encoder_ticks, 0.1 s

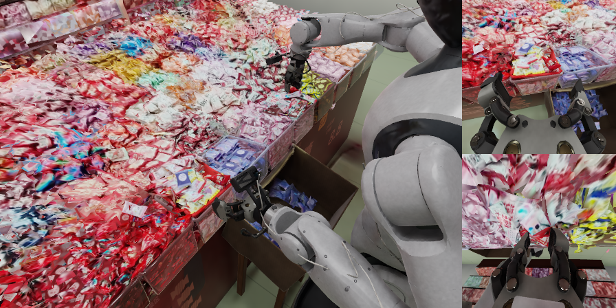R joints 13 -39 -15 -67 13 22 73, 518 -378 214, 10 5 -99, -12 -99 -6, 37. L joints 126 -66 -89 -136 72 7 -12, 358 232 242, 95 -17 -26, -18 -98 1, 121. Camera 41 650 882, 44 -58 -69, -79 -61 0
2193,1604,1876,1284,2199,2301,2873,37,3482,1298,1031,498,2867,2127,1907,121

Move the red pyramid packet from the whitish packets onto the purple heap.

2241,1606,1840,1276,2219,2304,2880,0,3482,1298,1031,498,2867,2127,1907,121
